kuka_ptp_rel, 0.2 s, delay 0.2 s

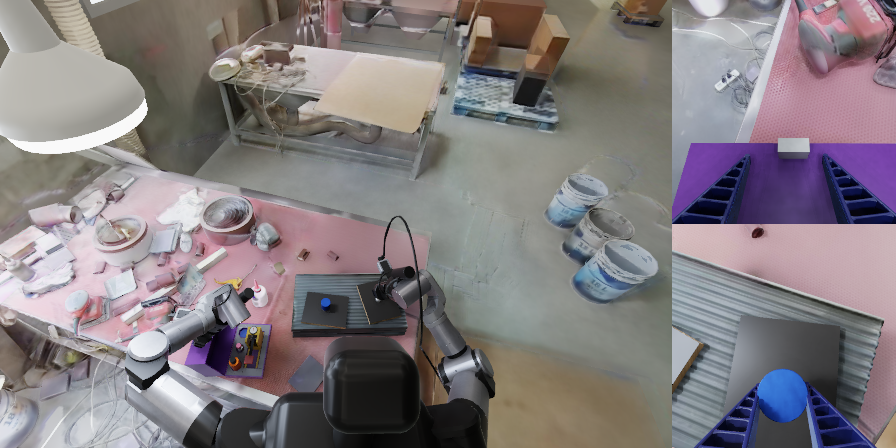R joints -47 -35 17 -99 -41 88 -75, 522 -161 186, 53 22 -82, 37 -93 -1, 36. L joints -73 81 -83 -99 61 89 -43, 362 501 163, 1 65 -76, 100 -4 -2, 61. Camera -73 43 1234, 66 -3 -75, -2 -100 2

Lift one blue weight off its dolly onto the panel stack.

R: PTP_REL {A1 -1.39, A2 -0.24, A3 -0.50, A4 4.15, A5 -0.83, A6 -1.60, A7 -2.79}
R: GRIP(29.4)
L: PTP_REL {A1 -1.17, A2 -0.17, A3 0.54, A4 -1.43, A5 0.84, A6 0.75, A7 1.73}
L: GRIP(62.2)
